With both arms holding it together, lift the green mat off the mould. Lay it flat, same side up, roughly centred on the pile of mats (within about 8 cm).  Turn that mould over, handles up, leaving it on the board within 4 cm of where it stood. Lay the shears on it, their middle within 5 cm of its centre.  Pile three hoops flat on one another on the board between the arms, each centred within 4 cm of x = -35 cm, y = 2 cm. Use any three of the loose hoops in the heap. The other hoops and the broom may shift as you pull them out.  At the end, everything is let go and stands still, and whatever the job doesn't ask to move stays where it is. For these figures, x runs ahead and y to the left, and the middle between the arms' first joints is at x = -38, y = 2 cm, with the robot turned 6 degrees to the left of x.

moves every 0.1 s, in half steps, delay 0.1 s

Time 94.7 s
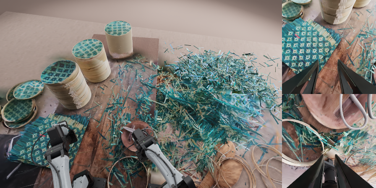C556 R509736301501600497588500548028 L393718324474578557590498543047

R622574583509596484500
R640578571508602480500
R654578558510604480500
R660578541510604478500
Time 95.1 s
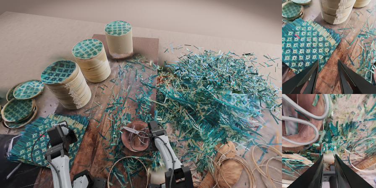C556 R528745314507600498600493498028 L393718324474578557590498543047

R663578522510602478500
R657574503508598476500
R648570486506590477500
R632562475504580479500
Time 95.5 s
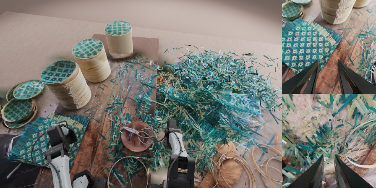C556 R554755317513599495583486446028 L393718324474578557590498543047

R610554469503568481500
R583546468501554484500
R554536473499536486500
R529528480498520490500
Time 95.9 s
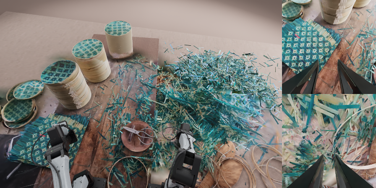C556 R570761314518598492558483420028 L393718324474578557590498543047

R513522485497510493500
R508520486495506495500
R505520483493504495500
R505520481491504496500
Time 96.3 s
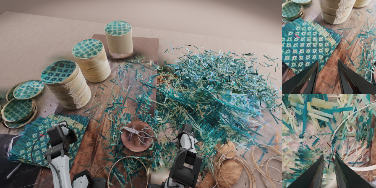C556 R573762314519598493553484417028 L393718324474578557590498543047

R503520481491504496500
R503516483493502497500
R502510491
R504502497
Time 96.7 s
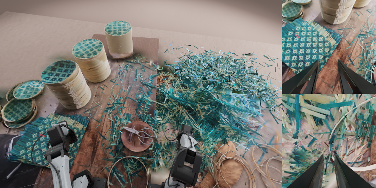C556 R573764312520597489552480417028 L393718324474578557590498543047

hold
hold
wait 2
R502516498
R503530495496500503500
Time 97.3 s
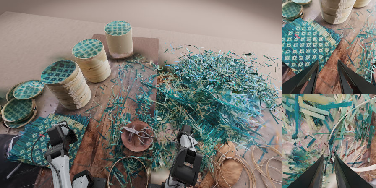C556 R573764312521597490552480417028 L393718324474578557590498543047

R505542493
R507546493
R511544496
R512542500
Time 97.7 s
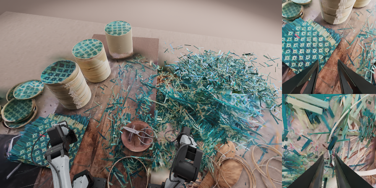C556 R573771310520597486551478417028 L393718324474578557590498543047

R513532504502498500492
R509522506502496500492
R507512507502496500488
R507506503500496500492
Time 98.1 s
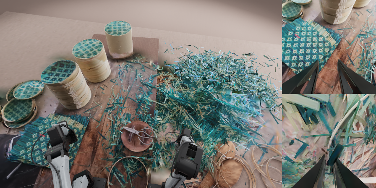C556 R574775310520597487551479416019 L393718324474578557590498543047

R504506501
R504504499
R504504499
R504504499
R504504499500498500488
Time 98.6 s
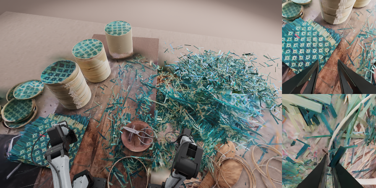C556 R575775310520597488551479417013 L393718324474578557590498543047

R504504499500498500488
hold
hold
hold
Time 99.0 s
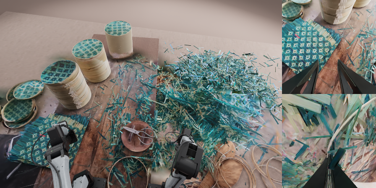C556 R575776310520597487552478417004 L393718324474578557590498543047

hold
R500492498
R500480498
R500446498
R500414500
R499376504
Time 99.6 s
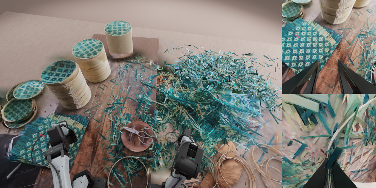C556 R575774309519597486552478417004 L393718324474578557590498543047

R500356510
R496352501
R490358488494500503498
R486400478491500506498
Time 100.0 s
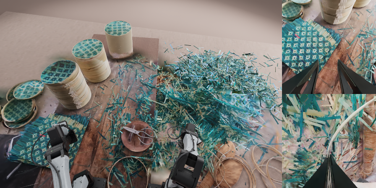C556 R577755313522597491551481416004 L393718324474578557590498543047

R483438477491500506498
R483470477493500505498
R487478484
R493478493
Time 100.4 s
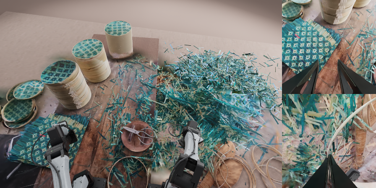C556 R576748311520597487552478417004 L393718324474578557590498543047

R493478495
R494478499
R496482503
R499488506
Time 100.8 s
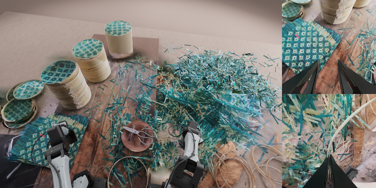C556 R575746309519597486552478417004 L393718324474578557590498543047

R499496506
R499500504
hold
hold
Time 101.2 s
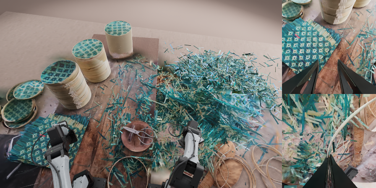C556 R575745310519597487552479417004 L393718324474578557590498543047

R497502505
R487500515502496500498
R471496530504494499498
R448492547504490501498
R426488561507488503498
R404488565507488505498
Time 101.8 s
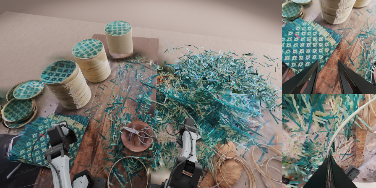C556 R570743315520598491556481419004 L393718324474578557590498543047

R384492565503488507498
R363494559502488510498
R343492550502486512498
R325490535502486512498
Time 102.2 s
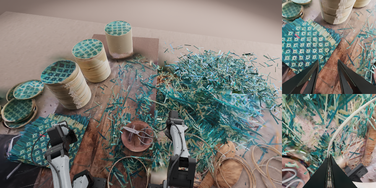C556 R551739327518598500567488427004 L393718324474578557590498543047

R312488517500486512498
R302488499498488513498
R298488477496488513498
R299488451492488512498
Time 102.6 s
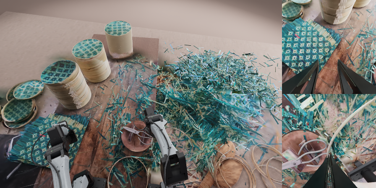C556 R518734332511599507578496438004 L393718324474578557590498543047

R305488427490488510498
R317490406489490508498
R332492389487490507498
R351494378487492505498
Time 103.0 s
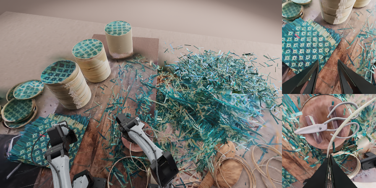C556 R484729321502600507587502450004 L393718324474578557590498543047

R370496372486492503498
R392498370486494501498
R413502376485496499498
R432504387487498496498
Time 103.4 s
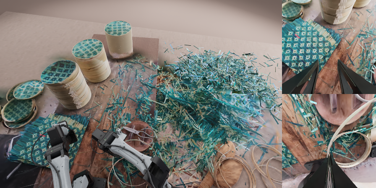C556 R461725300496600503592505461004 L393718324474578557590498543047

R449506404489498494498
R467510425491500494498
R482514450493502493498
R495516474494504491498
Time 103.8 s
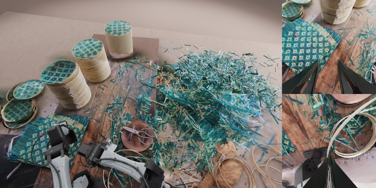C556 R452723285494600499594505465004 L393718324474578557590498543047

R500518490497506493498
R501518496497504493498
R501518496497502493498
R501518494499502492498
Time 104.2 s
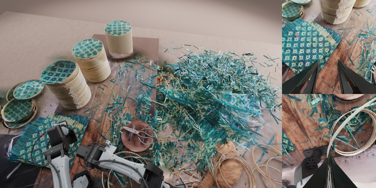C556 R451723284494600498593505464003 L393718324474578557590498543047

R501520496499502492498
R501516496499502494498
R502510498
R502506498
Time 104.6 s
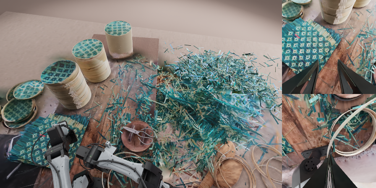C556 R451725283497600498593502463003 L393718324474578557590498543047

R502504500
R502504500
R502504502
R502504502
R504504501
R504502499
R502502502
